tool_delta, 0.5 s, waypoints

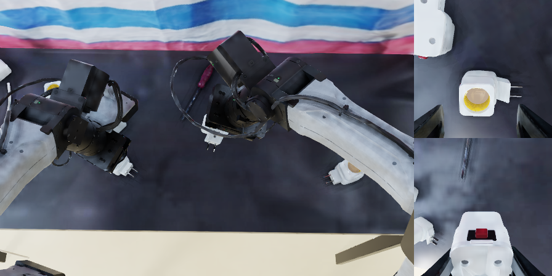R 10 722 310, -36 91 18, 91 39 -16, 42. L -200 762 277, 11 98 19, 85 1 -52, 59. Camera 855, -2 93 36, 100 2 0

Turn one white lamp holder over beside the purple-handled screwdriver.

R509523520467502537458 L494498500503494504501
